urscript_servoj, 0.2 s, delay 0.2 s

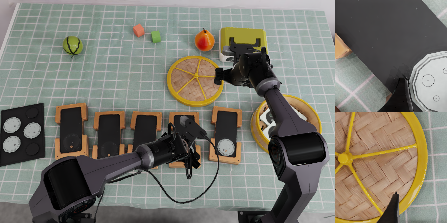R joints 9 115 -93 3 54 16, 467 -231 99, 34 4 -94, -7 -100 -7, 89. L joints -60 113 -75 13 40 -26, 236 -65 37, 22 -20 -95, -70 -72 -1, 63. Camera 9 -4 872, 40 -1 -91, -1 -100 1
servoj([0.1623, 2.0128, -1.6249, 0.0486, 0.9432, 0.2738]) # right
rq_move(27) # right
servoj([-1.0387, 1.9710, -1.3051, 0.2296, 0.6909, -0.4604]) # left
rq_move(94) # left

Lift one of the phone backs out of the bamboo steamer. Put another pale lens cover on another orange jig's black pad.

servoj([0.0327, 1.9153, -1.5117, 0.0449, 1.0140, 0.3621]) # right
rq_move(26) # right
servoj([-1.0033, 1.8519, -1.2505, 0.2454, 0.7611, -0.5580]) # left
rq_move(96) # left
